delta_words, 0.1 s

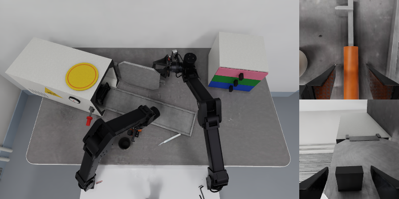R 28 802 570, -100 0 5, 0 100 -3, 65. L -103 965 279, -42 90 8, 18 0 98, 44. Camera 982, 0 91 42, 100 0 0

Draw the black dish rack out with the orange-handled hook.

R right 12 down 1 near 3 cw 1 open 1 L right 2 up 13 tipaway 0 open 1
